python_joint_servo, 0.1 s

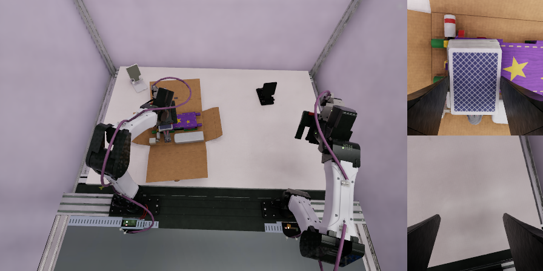R joints -13 49 59 -49 0 -1, 236 -360 232, 76 -16 -62, -21 -98 0, 83. L joints -18 94 60 -22 -17 -24, 377 223 69, 60 13 -79, 19 -98 -1, 67. Camera -187 29 930, 49 1 -87, 3 -100 0
right.servo_j([-0.227, 0.847, 1.025, -0.859, -0.008, -0.011])
right.gripper.move(0.083)
left.servo_j([-0.322, 1.647, 1.049, -0.378, -0.300, -0.418])
left.gripper.move(0.067)

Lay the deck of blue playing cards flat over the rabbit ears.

right.gripper.move(0.084)
left.servo_j([-0.313, 1.656, 1.087, -0.370, -0.285, -0.394])
left.gripper.move(0.027)
